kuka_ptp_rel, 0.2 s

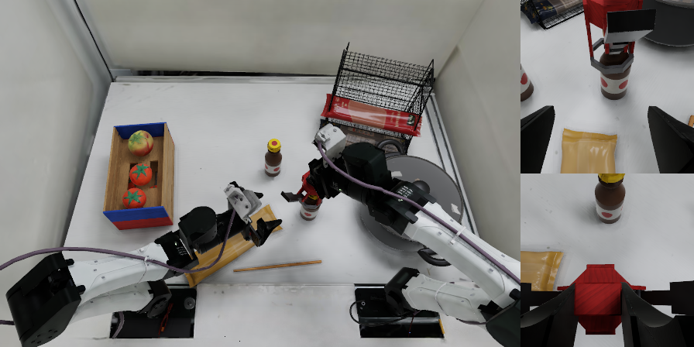R joints 41 61 52 -22 2 0, 259 -90 210, 67 53 -52, 63 -78 2, 32. L joints -56 57 16 35 1 1, 192 23 162, 55 -83 -9, -83 -55 1, 79. Camera -155 46 951, 49 -1 -87, 0 -100 1

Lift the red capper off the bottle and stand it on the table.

R: PTP_REL {A1 -0.06, A2 0.07, A3 0.04, A4 0.00, A5 -0.05, A6 -0.03}
R: GRIP(0.0)
L: GRIP(79.7)
